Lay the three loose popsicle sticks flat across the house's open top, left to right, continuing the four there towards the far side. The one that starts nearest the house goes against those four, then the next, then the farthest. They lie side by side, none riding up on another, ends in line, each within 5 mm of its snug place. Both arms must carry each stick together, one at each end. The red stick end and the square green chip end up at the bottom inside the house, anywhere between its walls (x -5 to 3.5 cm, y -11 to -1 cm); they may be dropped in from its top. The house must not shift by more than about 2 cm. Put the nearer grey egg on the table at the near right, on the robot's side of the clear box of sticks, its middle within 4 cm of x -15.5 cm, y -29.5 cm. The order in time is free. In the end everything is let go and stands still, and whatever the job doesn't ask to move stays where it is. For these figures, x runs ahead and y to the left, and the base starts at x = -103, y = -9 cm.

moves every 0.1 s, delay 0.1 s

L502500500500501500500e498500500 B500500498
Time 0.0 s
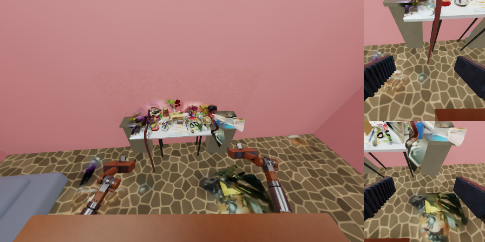C541 R598689390501566575600496502088e603651257 L404701372500568574600499501088e399654239 E500541

R502505497 L507498499499505501500e492499501
R501505497 L512496497499510502500e485498501
R501503498 L518494494499515503500e478497500
R501503498 L525493489499520504500e472495501
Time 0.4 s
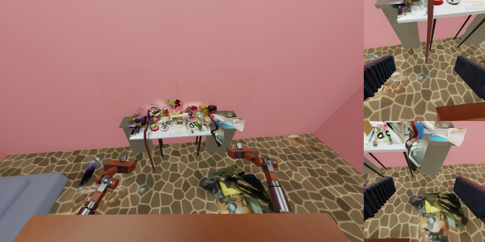C541 R597689391501566575600496502088e603651257 L408699371507568573599501490088e394653239 E500541

R501503498 L530492484499524504500e467493501
R500502499 L534493476498527504500e464491502
L537492468498530504500e461489503
L539492459499532504500e460486503
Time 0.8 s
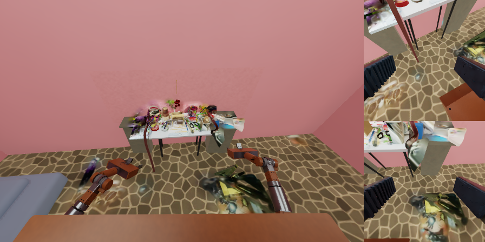C541 R597689391501566575600496502088e603651257 L423696362530571564588505453088e380650239 E500541

L539494450499533503500e461484503
L536494442498533502500e462483503
L532493437498532500500e464482504
L527492434498531500500e466481504
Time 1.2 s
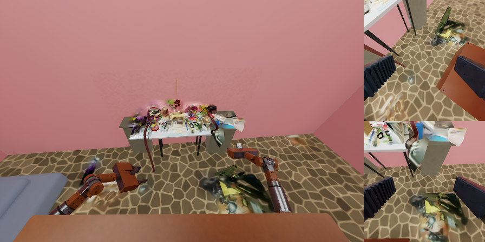C541 R597689391501566575600496502088e603651257 L440692340555573541554505416088e364643240 E500541

L520491436498528499500e470482505
L515491440498525498500e475483504
L509492450498520498500e480486504
L506493463498514498500e486489503
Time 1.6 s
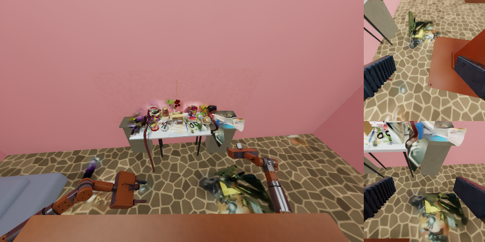C541 R597689391501566575600496502088e603651257 L450688313568572513517502401088e352636241 E500541

L503496478499509499500e492494502
L500500492500503500500e497498501
hold
hold
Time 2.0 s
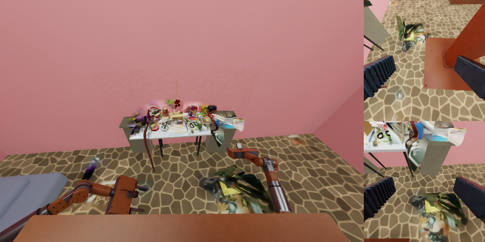C541 R597689391501566575600496502088e603651257 L451687305571570505506500400088e348633242 E500541

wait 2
R489503497499499501500e497501500
R459511489495497502500e487502500
R422519478490495503500e473503501
R393519466488494504500e462503501
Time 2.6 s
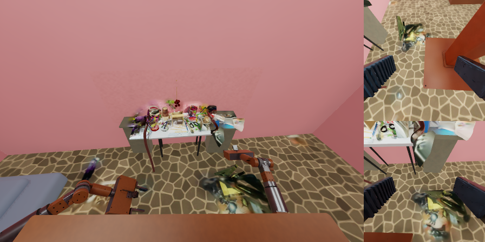C541 R586693386498571570600498505088e599652257 L451687305571570504506500400088e348633242 E500541

R375513454488493503500e453502499
R369502444488494501500e447499498
R376489439491496500500e445496498
R387475438495498499500e447493497
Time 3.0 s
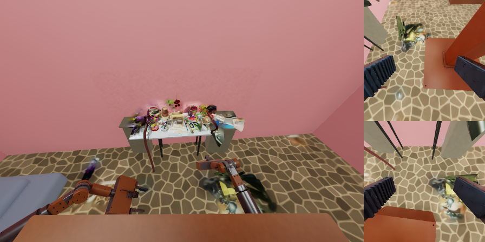C541 R535698364492583555599501512088e579652256 L451687305571570504506500400088e348633242 E500541

R400464440e449491497
R419459448501501499500e454489496
R436459455503503500500e459488496
R455465466504502501500e471491496
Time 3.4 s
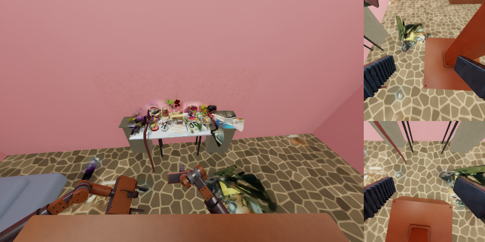C541 R497684339495584553599500511088e560648255 L451687305571571504506500400088e348633242 E500541

R475479481e484494498
R490492493e493497500
R498498499
hold
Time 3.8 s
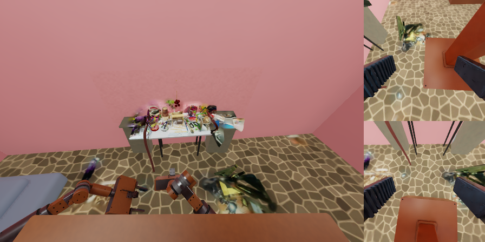C541 R488676331495583556600500510088e553646254 L451687305571571504506500400088e348633242 E500541

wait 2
B505500500
B510499500
B515499500
B518499500
B519498500
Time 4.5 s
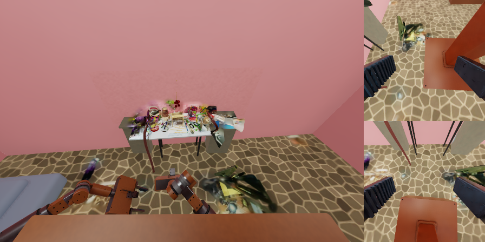C541 R488677330495583556600500510088e553647252 L452688303571571505506500400088e349634240 E500541

B519498500
B519498500
B519498500
B518498500
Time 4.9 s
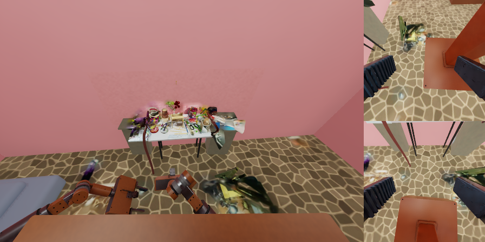C541 R487678331495583556600500509088e552648253 L451688305571571504506500400088e347635243 E500541

B518497500
B518497500
B519497500
B519498500
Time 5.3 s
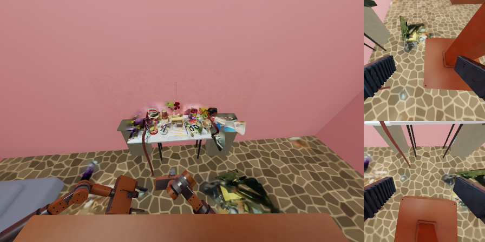C541 R486675327495583556600500510088e551645249 L450685300571571505506500400088e347632237 E500541

B519498500
B519498500
B519498500
B519498500
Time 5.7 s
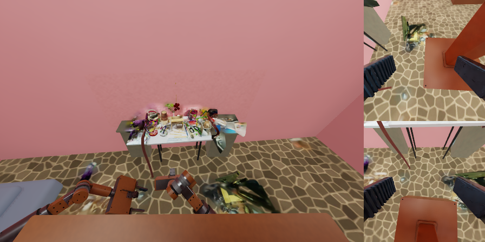C541 R488678330495583556600500509088e553648252 L452689303571571504506500400088e349635241 E500541

B519498500
B519498500
B519498500
B519497500
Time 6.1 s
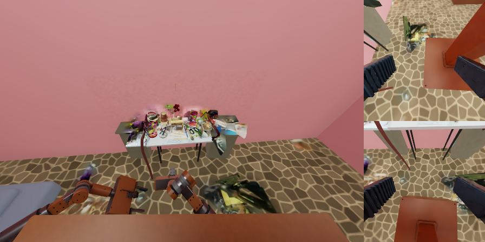C540 R486677332495583556600500509088e551647254 L450688306571571504506500400088e346634243 E500541

B519497500
B519497499
B519498500
B519498500
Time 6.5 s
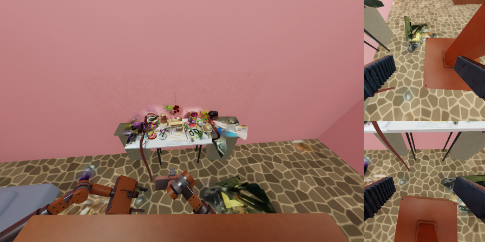C541 R488678332495583556600500509088e554648254 L452688305571571504506500400088e349635242 E500541

B519498500
B519498500
B519498500
B519498500
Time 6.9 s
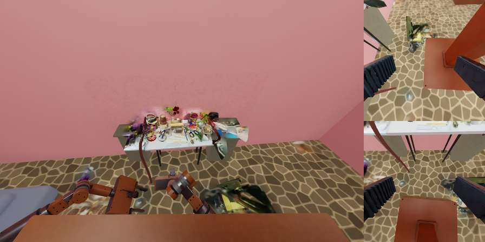C541 R487676331494583556600500510088e553646254 L451686305571571505507500400088e348633241 E500541

B519498500
B519498500
B519497500
B518497500
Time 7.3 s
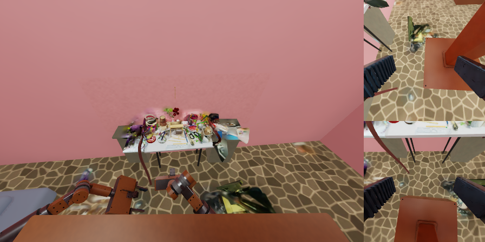C541 R490679330494583556600500510088e555649252 L454689303571571505507500400088e351636240 E500541

B519497500
B519498499
B519498500
B519498500
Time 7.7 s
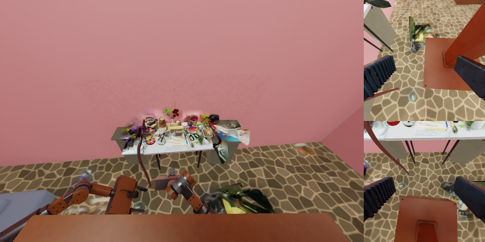C542 R489679330494583556600500510088e554649252 L452690304571571505507500400088e349636240 E500541

B519498500
B519498500
B519498500
B518498500
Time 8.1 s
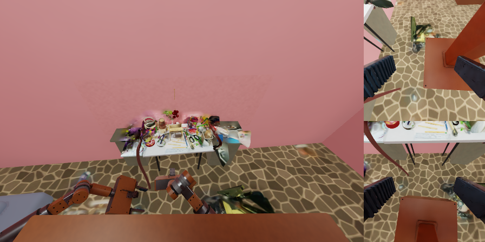C542 R486681327495583556600500509088e551651249 L450692301571571504506500400088e346638238 E500541

B518498500
B518497500
B519497500
B519497500
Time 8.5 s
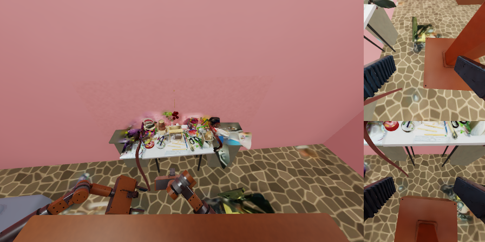C540 R486675329494583556599500511088e553645253 L451686302571571506508500400088e349632237 E500541

B519498500
B519498500
B519498499
B519498499
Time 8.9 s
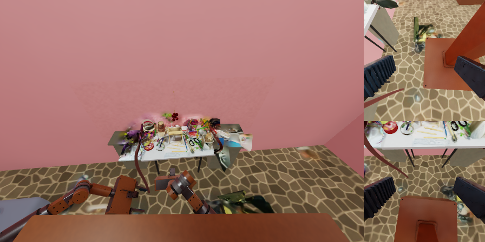C541 R491673335495583556600500509088e556643257 L454683309571571504506500400088e351630246 E500541

B519498500
B519498500
B519498500
B519498500
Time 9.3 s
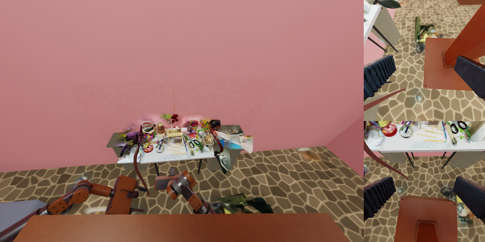C541 R486679333495583556600500509088e550649255 L449690307571571504505500400088e346636245 E500541

B519497500
B519497500
B519497500
B519498500
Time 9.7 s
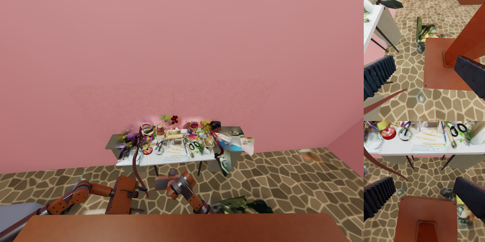C541 R488679332495583556600500508088e552649253 L451689306571571504505500400088e348636244 E500541

B519498500
B519498500
B518498500
B518498500
